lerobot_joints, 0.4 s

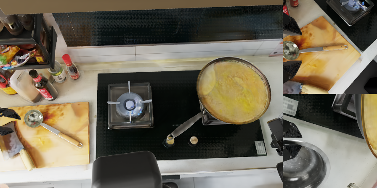R joints 76 -54 -58 -120 -38 43 7, 274 -652 92, 50 -31 -81, 21 -86 46, 13. L joints -20 93 -29 -80 17 -58 -71, 338 437 220, 6 -48 -87, -74 56 -36, 54. Camera 36 -35 1211, 38 -3 -93, -5 -100 1
{"right_j1.pos": 75.9, "right_j2.pos": -53.7, "right_j3.pos": -58.2, "right_j4.pos": -119.6, "right_j5.pos": -38.0, "right_j6.pos": 42.6, "right_j7.pos": 6.7, "right_grip.pos": 12, "left_j1.pos": -19.9, "left_j2.pos": 92.5, "left_j3.pos": -29.0, "left_j4.pos": -80.0, "left_j5.pos": 17.4, "left_j6.pos": -57.9, "left_j7.pos": -71.1, "left_grip.pos": 50}

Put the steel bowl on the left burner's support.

{"right_j1.pos": 80.3, "right_j2.pos": -45.4, "right_j3.pos": -69.8, "right_j4.pos": -137.7, "right_j5.pos": -38.7, "right_j6.pos": 52.3, "right_j7.pos": 7.4, "right_grip.pos": 0, "left_j1.pos": -19.9, "left_j2.pos": 92.5, "left_j3.pos": -29.0, "left_j4.pos": -80.0, "left_j5.pos": 17.4, "left_j6.pos": -57.9, "left_j7.pos": -71.1, "left_grip.pos": 50}
